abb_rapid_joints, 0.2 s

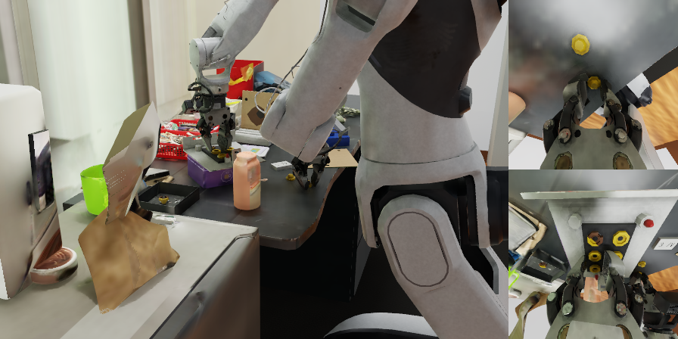R joints 23 -90 -65 -70 126 42 10, 463 -107 82, 0 0 -100, -65 -76 0, 31. L joints 53 -95 -8 -85 63 38 -80, 220 -135 12, 15 -15 -98, -70 -72 0, 21. Camera -169 1136 543, 36 -86 -35, -92 -39 -1
T_ROB_R: MoveAbsJ [23.1,-90.1,-65.5,-69.9,126.0,41.7,10.3], vmax, fine, tool0;
T_ROB_R: g_MoveTo 31.1;
T_ROB_L: MoveAbsJ [52.9,-95.1,-7.9,-84.5,63.4,37.7,-79.7], vmax, fine, tool0;
T_ROB_L: g_MoveTo 20.8;

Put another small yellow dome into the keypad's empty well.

T_ROB_R: g_MoveTo 31.4;
T_ROB_L: MoveAbsJ [52.9,-95.0,-7.8,-84.7,63.5,37.8,-79.7], vmax, fine, tool0;
T_ROB_L: g_MoveTo 11.4;
